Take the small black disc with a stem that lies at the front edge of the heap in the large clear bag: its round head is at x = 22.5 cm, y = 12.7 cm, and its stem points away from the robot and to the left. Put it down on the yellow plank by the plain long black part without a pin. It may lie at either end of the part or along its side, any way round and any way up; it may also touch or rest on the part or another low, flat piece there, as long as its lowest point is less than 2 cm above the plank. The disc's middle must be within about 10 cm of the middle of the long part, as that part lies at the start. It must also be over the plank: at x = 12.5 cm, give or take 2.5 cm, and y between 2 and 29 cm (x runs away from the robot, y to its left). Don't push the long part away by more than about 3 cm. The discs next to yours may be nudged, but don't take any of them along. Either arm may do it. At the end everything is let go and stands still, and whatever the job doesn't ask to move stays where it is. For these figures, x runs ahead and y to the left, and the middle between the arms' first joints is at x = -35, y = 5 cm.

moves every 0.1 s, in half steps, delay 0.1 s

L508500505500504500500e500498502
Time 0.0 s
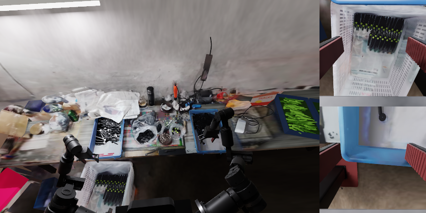C550 R585788399499600502599501511087e616756355 L365788360501600500600499509087e342760319

R504502496 L527502515500514496500e503494510
R504502496 L554504529501528494500e506490519
L581504540503540492500e509482531
L604506546503550488500e513476537
L624508548501558486500e516468546
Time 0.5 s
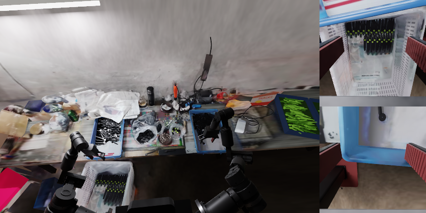C550 R585788399499600502599501511087e616756355 L379789367506600501599494485087e344756324

L638508545501562484500e519460552
L645510539501564484500e521454554
L648512534502562482500e523450554
L646514529504560482500e525446553
L638516529506556482500e525442551
